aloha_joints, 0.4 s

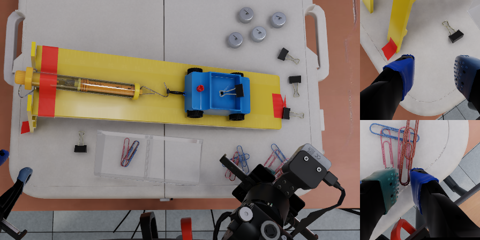R joints -13 -5 -3 88 10 -42 -28, 206 -165 32, 34 -31 -89, -66 -75 0, 9. L joints 19 -46 10 89 -27 -24 -1, 222 217 94, 61 -41 -68, -56 -83 0, 36. Camera 204 -35 638, 16 3 -99, 1 -100 -2
[0.338, -0.796, 0.179, 1.560, -0.474, -0.415, -0.011, 0.37, -0.219, -0.089, -0.045, 1.528, 0.168, -0.737, -0.492, 0.09]

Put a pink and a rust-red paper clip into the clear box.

[0.338, -0.796, 0.179, 1.560, -0.474, -0.415, -0.011, 0.37, -0.220, -0.087, -0.048, 1.542, 0.166, -0.734, -0.479, 0.07]
